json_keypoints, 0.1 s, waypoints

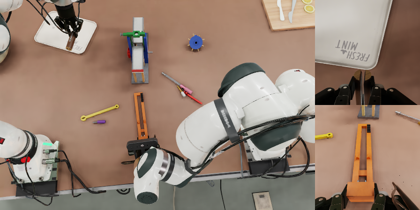R 0 32 29, 71 4 -71, 5 -100 0, 45. L 547 344 116, -27 8 -96, -24 -97 -1, 30. Camera -210 -24 1088, 33 -2 -94, -9 -100 -1
{"right": {"points": [-84.5, 28.2, 113.6, -1.5, 64.9, 28.6, 1.9, -0.1, 28.8]}, "left": {"points": [579.5, 334.6, 231.0, 541.3, 320.2, 115.5, 553.4, 368.3, 116.1]}}

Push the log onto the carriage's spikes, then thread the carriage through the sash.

{"right": {"points": [-84.7, 28.0, 112.9, 0.0, 43.7, 28.5, 1.2, 19.4, 28.7]}, "left": {"points": [510.0, 312.7, 256.2, 478.3, 310.2, 140.0, 483.0, 329.7, 140.1]}}
